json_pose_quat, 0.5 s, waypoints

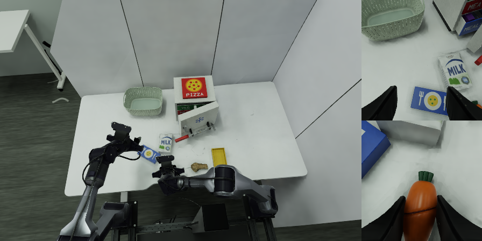R 198 95 15, 55 2 -83, 7 -100 2, 31. L 278 229 226, 61 -26 -75, -40 -92 0, 51. Camera -99 32 1038, 48 -1 -88, -7 -100 -2
{"right": {"position": [0.198, 0.095, 0.015], "rotation": [0.000, -0.957, -0.038, -0.288], "gripper": 0.031}, "left": {"position": [0.278, 0.229, 0.226], "rotation": [0.071, 0.916, -0.190, 0.347], "gripper": 0.051}}

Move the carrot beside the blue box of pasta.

{"right": {"position": [0.196, 0.101, 0.015], "rotation": [0.011, -0.958, -0.041, -0.284], "gripper": 0.042}, "left": {"position": [0.278, 0.228, 0.226], "gripper": 0.050}}
